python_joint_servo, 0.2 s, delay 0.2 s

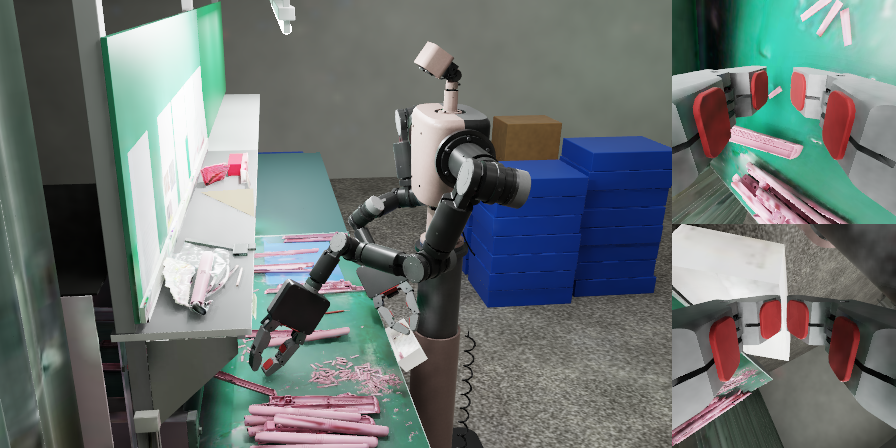R joints -97 106 -143 85 30 -72 -32, 108 88 15, -33 69 -65, -87 4 48, 9. L joints -105 -105 141 -65 32 75 13, 577 273 34, 56 17 -81, -78 -22 -59, 29. Camera 533 1834 1027, -10 -93 -34, -99 11 0
right.servo_j([-1.698, 1.844, -2.491, 1.477, 0.532, -1.256, -0.565])
right.gripper.move(0.009)
left.servo_j([-1.824, -1.831, 2.464, -1.139, 0.563, 1.309, 0.234])
left.gripper.move(0.029)

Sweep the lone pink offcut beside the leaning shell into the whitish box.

left.servo_j([-1.780, -1.809, 2.504, -1.264, 0.611, 1.374, 0.261])
left.gripper.move(0.021)
